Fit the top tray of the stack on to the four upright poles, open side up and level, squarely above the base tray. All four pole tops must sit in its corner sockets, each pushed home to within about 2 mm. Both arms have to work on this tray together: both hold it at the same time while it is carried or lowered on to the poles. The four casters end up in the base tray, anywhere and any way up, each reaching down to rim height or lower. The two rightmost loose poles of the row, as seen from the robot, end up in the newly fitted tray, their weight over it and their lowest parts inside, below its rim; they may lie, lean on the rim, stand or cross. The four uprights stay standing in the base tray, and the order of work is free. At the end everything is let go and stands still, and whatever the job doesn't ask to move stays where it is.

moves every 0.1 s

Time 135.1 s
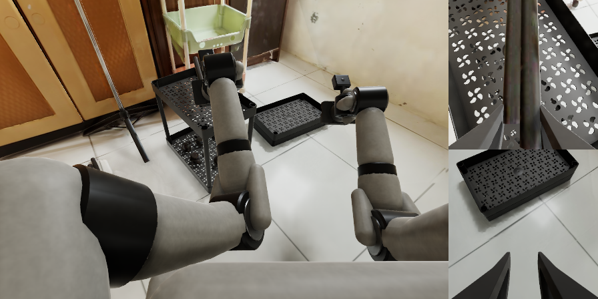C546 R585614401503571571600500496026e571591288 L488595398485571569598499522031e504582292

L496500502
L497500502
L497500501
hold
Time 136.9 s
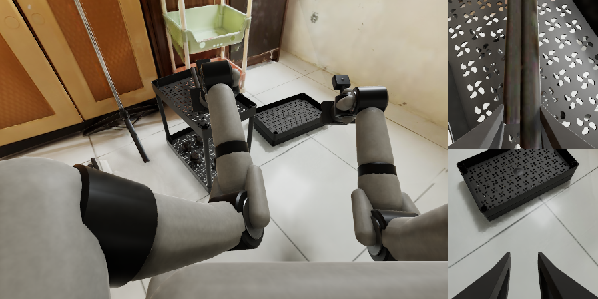C546 R585614401503571571600500496026e571591288 L486603398483574565597501524031e504583292

L504519499
L503518498
L503512499
L502508499
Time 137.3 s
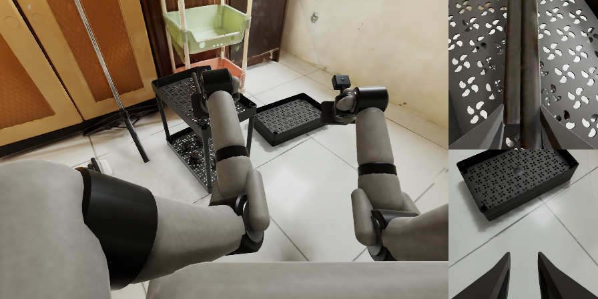C546 R585614401503571571600500496026e571591288 L486606398484575564597501524031e504584291

L502506499499500499522
L502505499499500499522
L502505499499501499519
L503504499
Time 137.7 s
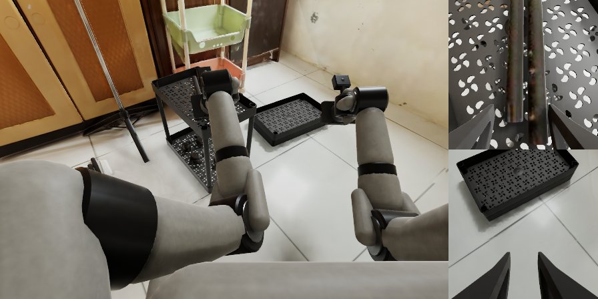C546 R585614401503571571600500496026e571591288 L486607398484575564597501524051e504584291

L502504499
L502503500
L502502500
L501502500
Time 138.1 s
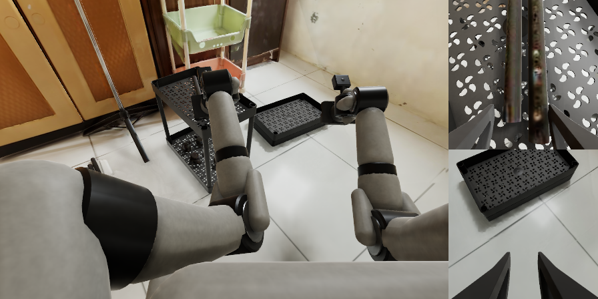C546 R585614401503571571600500496026e571591288 L486607398484575564597500523051e504584291

L501503500
L501503500
L500502500
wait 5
L500488500504500501500
L499476500508500502500
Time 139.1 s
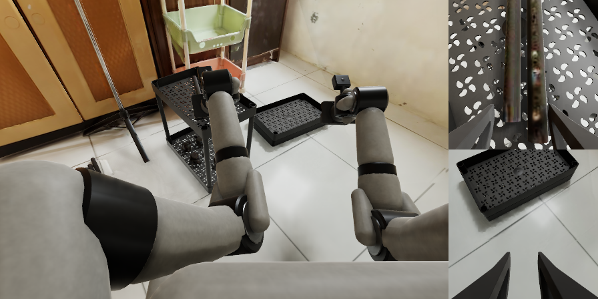C546 R585614401503571571600500496026e571591288 L487605398484573566597500523051e504584290

L494465500511499503500
L486465499511499503500
L470479499508499503500
L459492500505500502500
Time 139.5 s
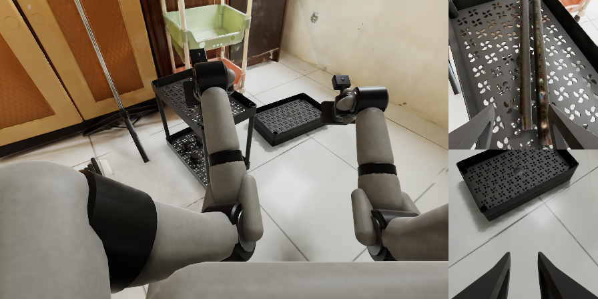C546 R585614401503571571600500496026e571591288 L480593398483563575597499523051e500587289

L449499500503499502500
L446498501503499502500
L459496502503500501500
L470496501
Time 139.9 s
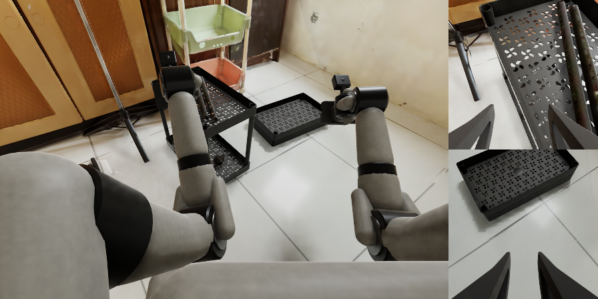C546 R585614401503571571600500496026e571591288 L462594399481562576597500524051e490590290

L487497501
L495497500
hold
hold
hold
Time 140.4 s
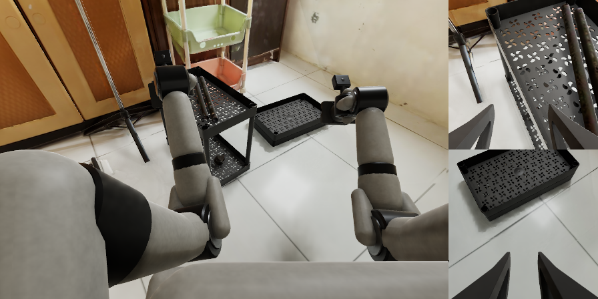C546 R583616400503571571600500496026e569593287 L457596398482561577597500523051e486592290

hold
hold
hold
hold
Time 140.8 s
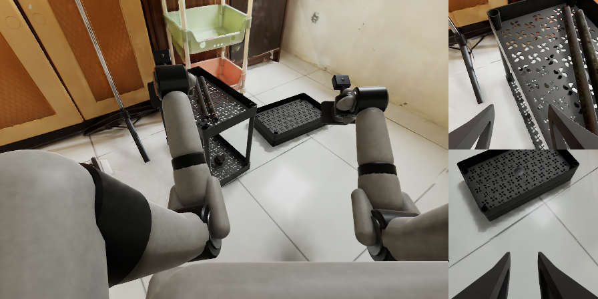C546 R583616400503571571600500496026e569593287 L457595398482561577597500523051e486592290

hold
hold
hold
hold
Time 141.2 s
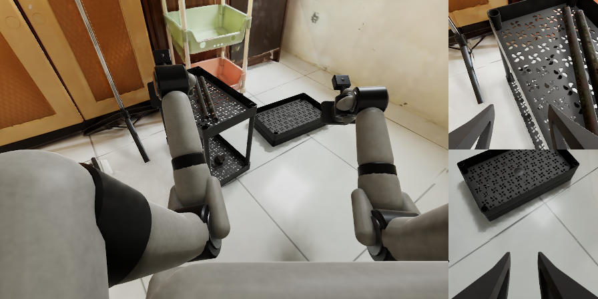C546 R583616400503571571600500496026e569593287 L457595398482561577597500523051e486592290

hold
hold
hold
hold
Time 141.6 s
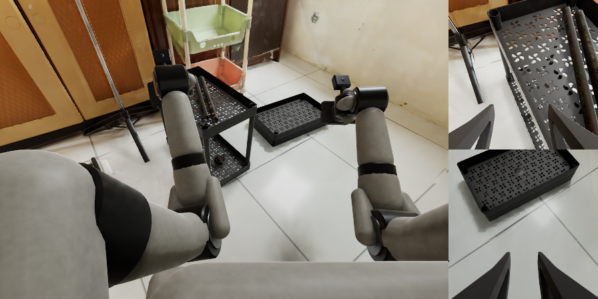C546 R583616400503571571600500496026e569593287 L457595398482561577597500523051e486592290

hold
hold
hold
